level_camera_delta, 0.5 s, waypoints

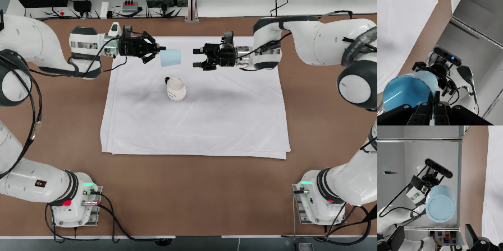R 8 771 595, -100 0 -3, 0 100 2, 89. L -113 749 625, 99 11 -2, 10 -86 49, 5. Camera 1035, -1 93 36, 100 1 0

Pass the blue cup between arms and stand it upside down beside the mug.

R492504505498500500499 L504495490499502499495
